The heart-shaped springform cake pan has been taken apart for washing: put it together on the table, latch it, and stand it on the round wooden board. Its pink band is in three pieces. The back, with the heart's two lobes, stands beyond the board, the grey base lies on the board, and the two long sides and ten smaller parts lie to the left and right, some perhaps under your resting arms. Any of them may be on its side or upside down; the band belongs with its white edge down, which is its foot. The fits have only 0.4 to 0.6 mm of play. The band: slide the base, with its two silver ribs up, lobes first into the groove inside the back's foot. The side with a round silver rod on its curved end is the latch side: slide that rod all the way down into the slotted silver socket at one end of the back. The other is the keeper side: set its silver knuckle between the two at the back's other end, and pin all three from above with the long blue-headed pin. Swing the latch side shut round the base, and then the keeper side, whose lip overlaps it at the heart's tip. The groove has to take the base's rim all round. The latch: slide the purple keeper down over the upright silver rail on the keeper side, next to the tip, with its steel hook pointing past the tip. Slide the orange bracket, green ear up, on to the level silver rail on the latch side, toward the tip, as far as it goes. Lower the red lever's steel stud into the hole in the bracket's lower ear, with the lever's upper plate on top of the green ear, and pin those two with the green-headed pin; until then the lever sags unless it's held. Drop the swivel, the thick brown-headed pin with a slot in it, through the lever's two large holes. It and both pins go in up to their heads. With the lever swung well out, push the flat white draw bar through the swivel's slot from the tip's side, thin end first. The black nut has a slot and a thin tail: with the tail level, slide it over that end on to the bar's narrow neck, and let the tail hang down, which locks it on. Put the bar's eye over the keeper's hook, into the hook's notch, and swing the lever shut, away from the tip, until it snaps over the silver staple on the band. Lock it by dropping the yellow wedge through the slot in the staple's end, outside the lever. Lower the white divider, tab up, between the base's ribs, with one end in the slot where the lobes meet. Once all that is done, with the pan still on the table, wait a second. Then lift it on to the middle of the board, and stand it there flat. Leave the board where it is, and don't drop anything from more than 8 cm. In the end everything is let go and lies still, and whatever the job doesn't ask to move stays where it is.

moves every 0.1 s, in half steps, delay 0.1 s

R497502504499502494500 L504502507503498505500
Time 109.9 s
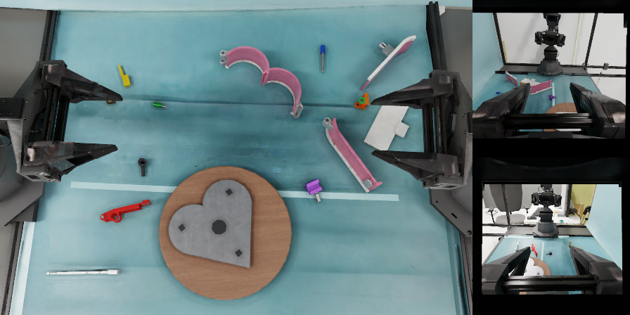C574 R546627297400499505505494600065 L463626298600493499499496400065

R496504509500504487500 L507504514503494510500
R492502515501506479500 L512504528504490518500
R490494521501506475500 L514500538505486524500
R496494522502508468500 L513506545507484532500
R498496523501508462500 L511506548509484536500
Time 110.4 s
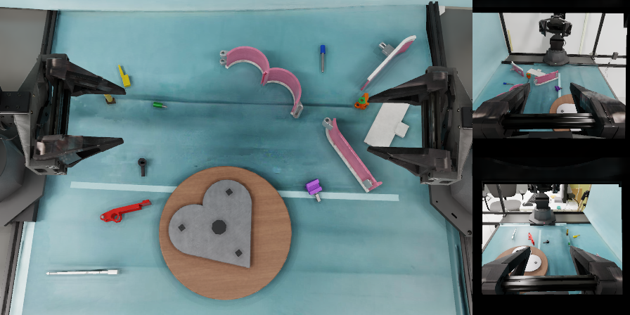C574 R546631301402518509508494599065 L465629303599509506506500400065

R506494521498506461500 L504506547508486538500
R512494519498506461500 L499504547506488539500
R521492514496504462500 L490504543504490540500
R528488511496502462500 L484502539500490540500
R536486509496502462500 L477498534498494541500
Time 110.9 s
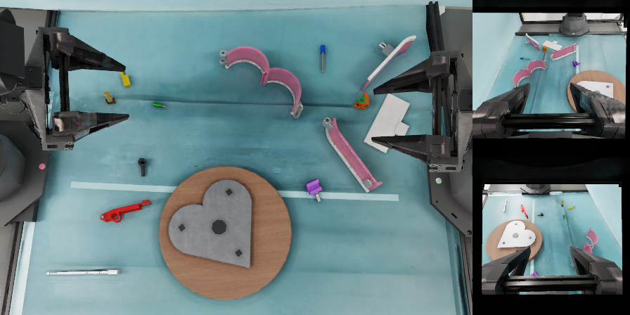C574 R550633304413549512510493599065 L463632312591539516513509401065

R540482504496502462500 L472498530499496543500
R548480498496500460500 L463494525496498542500
R555476497494498461500 L460490518496500540500
R561474496494498461500 L452486515493502539500
R565472492492496462500 L448484508491504540500
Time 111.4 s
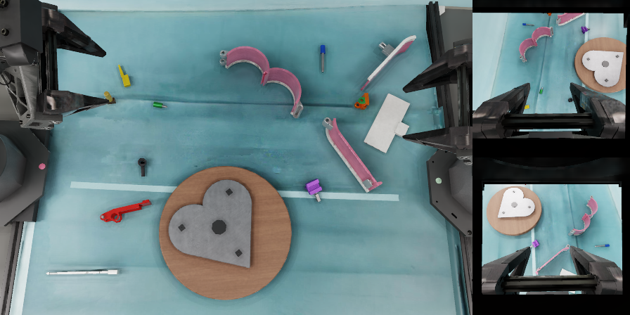C574 R561631304431572510509495599065 L455633317575565515510512401065

R567470487491494464500 L442478500490506538500
R561470487493494468500 L444476495489508537500
R542476490496496478500 L460478496492506524500
R528480493497496486500 L468480494493504517500
R517482494498496492500 L471480492492506515500
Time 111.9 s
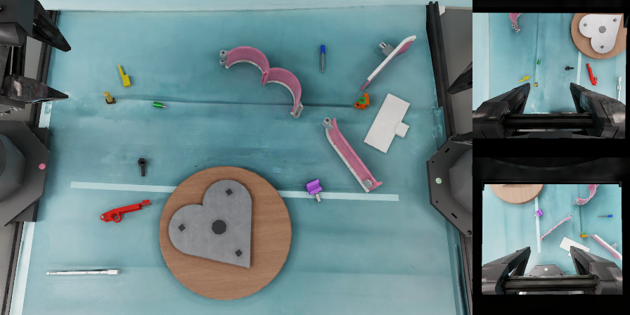C574 R574628302451587504505499600065 L443630316555583508503508400065

R513484496499498494500 L474480493494506514500
R512486496499498494500 L478482496495504512500
R508486498 L485486496496502509500
R502488499 L487488497495502507500
R497490499 L489488496496502506500
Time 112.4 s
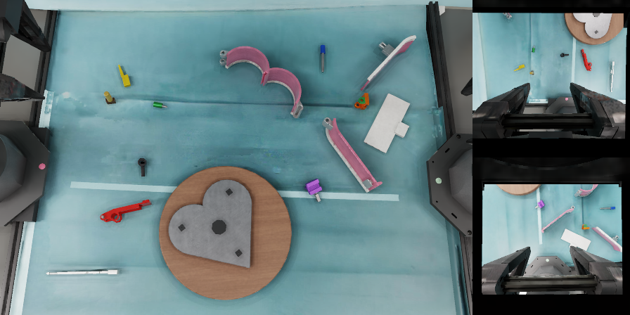C574 R577626301456590502505500600065 L438628315547588503498504400065

R497490499 L489488496496502506500
R497490499 L489488496496502506500
R496490502 L490488498496502506500
R496494500 L496490500
L501492502
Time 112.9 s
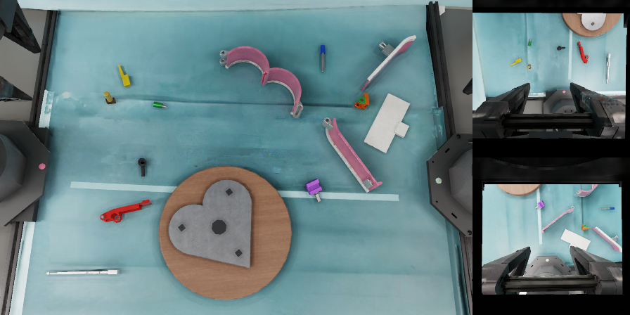C574 R577625301455590502504500600065 L435627313542591500496501400065

L504494503
L504494503
L503494501
L503494501
L503496501
L501496502
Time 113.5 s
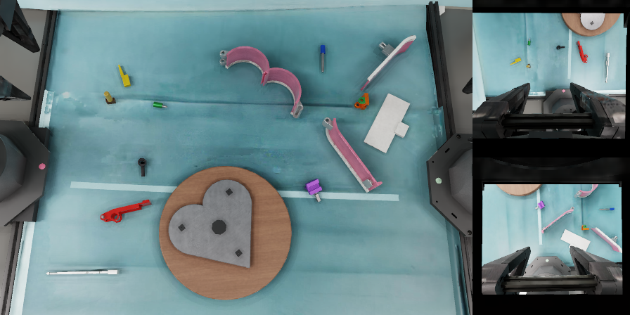C574 R577625301455589502504500600065 L435626314542591499496501400065

hold
hold
hold
hold
R486516512501492497460
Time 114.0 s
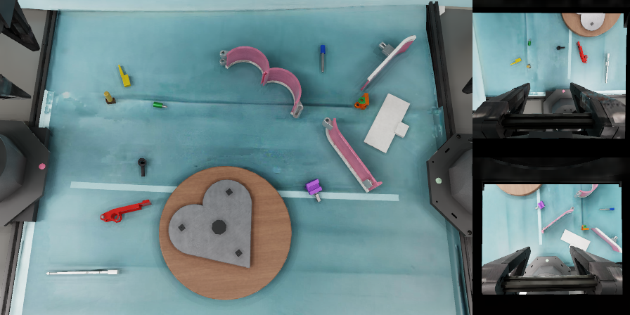C574 R577625301455589502504500600065 L435626314542591499496501400065

R469530522504486494460
R457546535504482489471
R453558537503480487490
R454562538503480487500
R454562538503480487500
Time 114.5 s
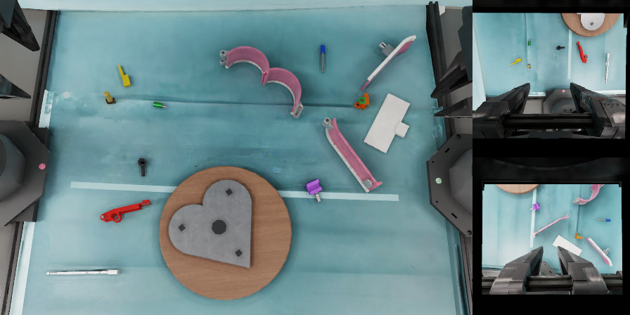C574 R568632307460592500490495599023 L435626314542591499496501400065

R455562536502478486500
R455562536501478488500
R470544524500486491500
R468538525501486493500
R461540529503482492500
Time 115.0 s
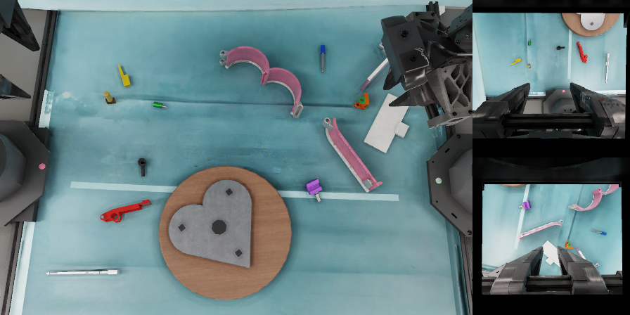C574 R558645316469595496473495596023 L435626314542591499496501400065

R452546538504478491500
R467532528504486496500
R467530528504486496500
R459534534505482493500
R453542539504478491500
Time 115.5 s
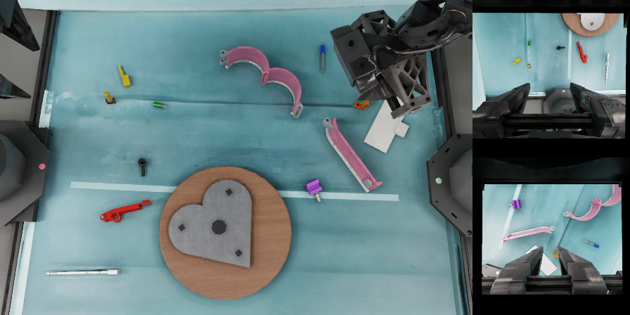C574 R549653322476597495460494591023 L435626314542591499496501400065

R468528530504484496500
R468528530504486496500
R461532533506482495500
R454540538505478493500
R467524528504484496500
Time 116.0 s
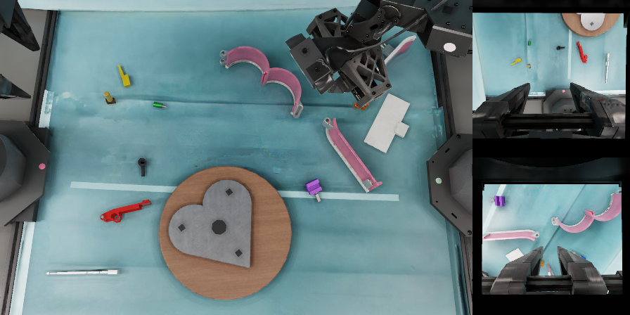C574 R540663330483598495446495584023 L435626314542591499496501400065

R468524530504484496500
R461528533506482495500
R453536539507478492500
R465520529506484495500
R469518527504484496500
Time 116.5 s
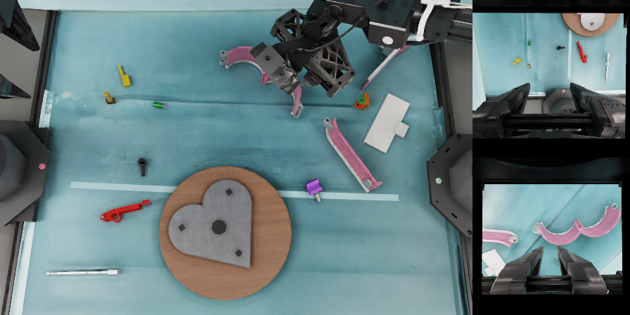C574 R530673338490599496434497575023 L435626314542591499496501400065

R466520526504482496500
R466520526504484496500
R471512523504486496500
R479502515504490498500
R483496511504492498500
